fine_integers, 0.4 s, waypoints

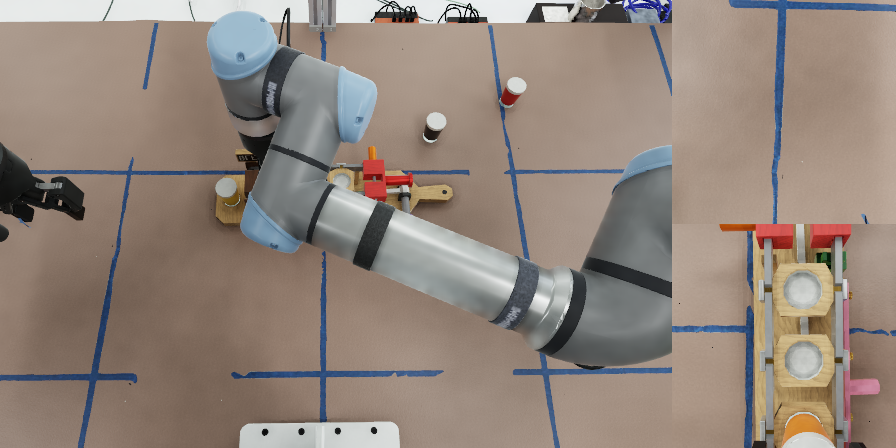R 532 79 127, 0 0 -100, -100 0 0, 58. L 437 417 170, 0 -1 -100, -2 100 -1, 72. Camera 173 -11 813, 35 -2 -94, -2 -100 2
53221,7929,12722,-22202,22186,-43,5758,43737,41684,17006,286,-31393,82,7183

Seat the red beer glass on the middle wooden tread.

53153,7859,15300,-22202,22186,-43,5791,43741,41689,17008,288,-31401,83,7158
